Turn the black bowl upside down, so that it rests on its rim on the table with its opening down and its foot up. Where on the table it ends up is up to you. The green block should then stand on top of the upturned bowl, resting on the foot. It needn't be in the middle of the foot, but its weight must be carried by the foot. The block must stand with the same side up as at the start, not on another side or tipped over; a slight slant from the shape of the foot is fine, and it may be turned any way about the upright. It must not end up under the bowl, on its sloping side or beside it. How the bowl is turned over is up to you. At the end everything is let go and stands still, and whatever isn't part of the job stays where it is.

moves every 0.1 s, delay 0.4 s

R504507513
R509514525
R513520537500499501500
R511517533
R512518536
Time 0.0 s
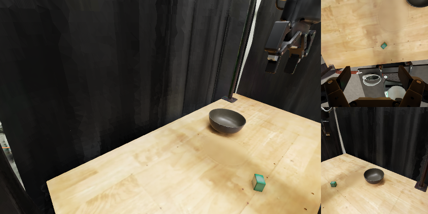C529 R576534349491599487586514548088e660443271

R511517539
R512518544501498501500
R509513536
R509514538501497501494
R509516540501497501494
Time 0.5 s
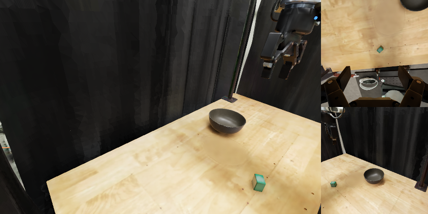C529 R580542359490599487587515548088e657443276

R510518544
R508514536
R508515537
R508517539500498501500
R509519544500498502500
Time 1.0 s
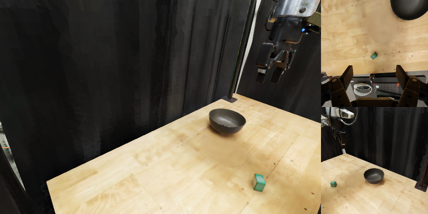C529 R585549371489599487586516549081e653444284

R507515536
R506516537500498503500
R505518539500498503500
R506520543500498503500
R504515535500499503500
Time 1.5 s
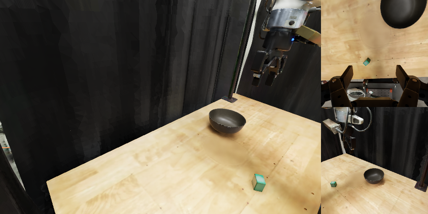C529 R589556383489599487585516550081e648446293

R505517537500499503493
R505519539500498504493
R506521544500498504495
R504516536500498503500
R505519537500498503500
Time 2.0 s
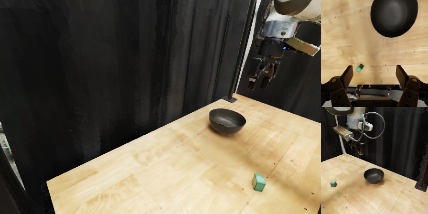C529 R593563394488598487584517551080e644450302

R504521539500498504500
R505524543500498504500
R504518536500499503500
R504520537500499503493
R504522539501498504493
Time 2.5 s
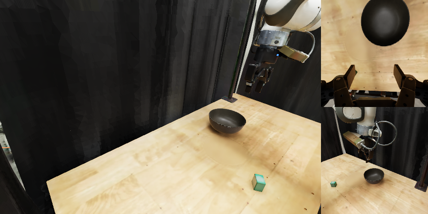C529 R596571405487598486583519552074e640455312

R505526542501498505495
R503520535501498504500
R503523535500498504500
R502526536500498505500
R501528537500497505500
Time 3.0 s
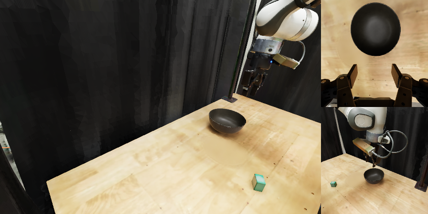C529 R599579416485598486582521553067e638462322

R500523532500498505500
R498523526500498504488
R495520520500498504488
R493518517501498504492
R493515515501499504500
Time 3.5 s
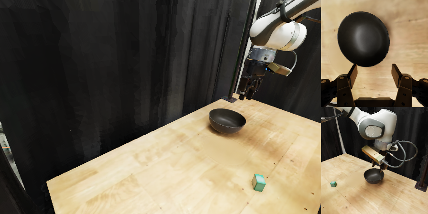C529 R602590426483597485580523555067e637470331

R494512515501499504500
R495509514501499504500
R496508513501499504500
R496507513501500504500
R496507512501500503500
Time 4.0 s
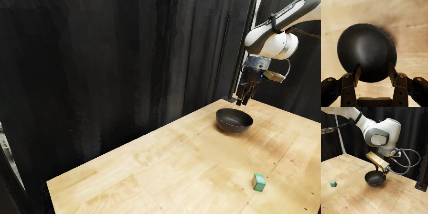C529 R602597429482597484579524556056e636476336

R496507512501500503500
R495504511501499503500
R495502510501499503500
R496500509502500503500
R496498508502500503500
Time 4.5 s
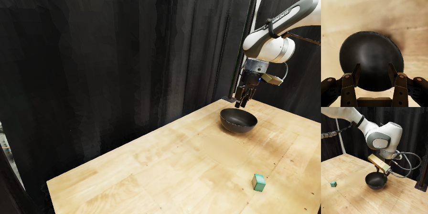C529 R602601431482597484579524556056e636479338

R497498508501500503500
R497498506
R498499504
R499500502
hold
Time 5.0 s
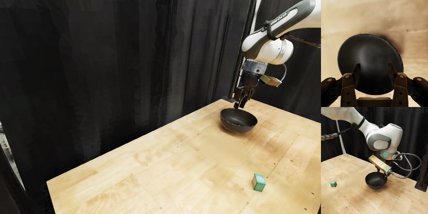C529 R601602432481597485579525556056e636481339

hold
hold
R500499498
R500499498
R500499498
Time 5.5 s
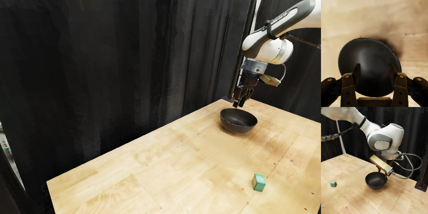C529 R601602434479597485578526557056e636481340

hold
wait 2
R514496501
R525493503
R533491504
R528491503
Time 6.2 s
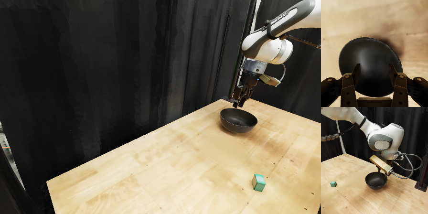C529 R601602434479597484578526556056e637481340

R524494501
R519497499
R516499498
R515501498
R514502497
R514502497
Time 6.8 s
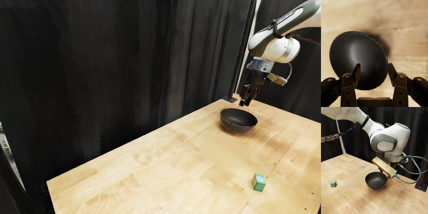C529 R610601436478596484579527556056e640481341

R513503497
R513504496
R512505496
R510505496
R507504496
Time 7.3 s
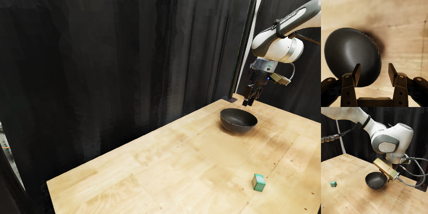C529 R614601437478596485578527556056e641481341

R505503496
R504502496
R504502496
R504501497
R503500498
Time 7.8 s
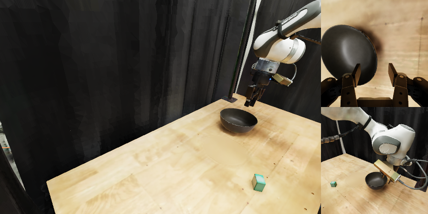C529 R617602437478596484578527556056e642481342

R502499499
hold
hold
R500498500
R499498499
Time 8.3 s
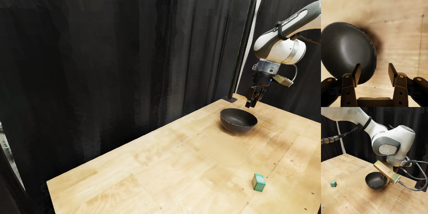C529 R618603436479596484578527556056e642481342

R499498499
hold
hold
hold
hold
